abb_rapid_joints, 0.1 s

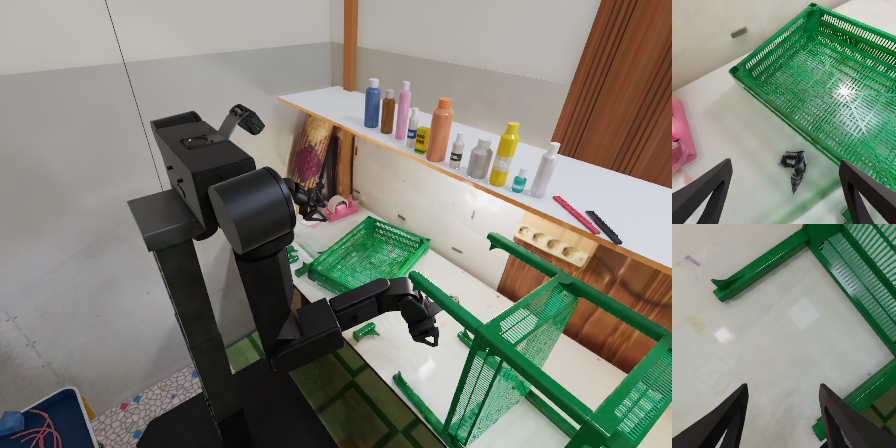R joints -5 0 -14 -96 7 -25 71, 383 -356 131, 38 -33 -87, -64 -77 1, 54. L joints 4 -25 -3 98 24 -26 -49, 440 230 196, 68 -36 -64, -53 -84 -9, 83. Camera -181 -690 900, 49 66 -56, 80 -59 0
T_ROB_R: MoveAbsJ [-4.6,-0.1,-14.3,-95.7,6.7,-24.6,71.2], vmax, fine, tool0;
T_ROB_R: g_MoveTo 54.2;
T_ROB_L: MoveAbsJ [4.0,-24.7,-3.5,98.1,24.1,-25.7,-48.6], vmax, fine, tool0;
T_ROB_L: g_MoveTo 82.8;

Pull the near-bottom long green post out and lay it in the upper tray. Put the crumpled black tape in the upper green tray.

T_ROB_R: MoveAbsJ [-5.6,-1.2,-15.0,-93.3,9.8,-33.2,73.5], vmax, fine, tool0;
T_ROB_R: g_MoveTo 55.3;
T_ROB_L: MoveAbsJ [6.2,-27.3,-5.6,93.0,26.0,-30.2,-49.3], vmax, fine, tool0;
T_ROB_L: g_MoveTo 84.3;
